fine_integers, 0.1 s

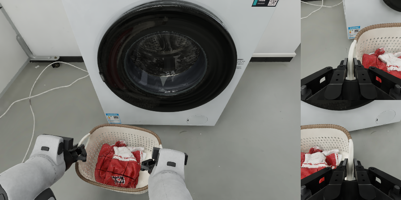R 883 5 311, 62 7 -78, -10 -98 -17, 12. L 927 297 310, 66 -7 -75, -13 -99 -2, 11. Camera 659 21 934, 62 3 -79, 3 -100 -2
88311,528,31082,-28419,2322,-9799,1161,92732,29658,30986,29045,-1957,11058,1087

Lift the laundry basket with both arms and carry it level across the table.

89086,480,28289,-28364,2683,-10085,32,92938,29677,28495,28742,-1809,11275,5
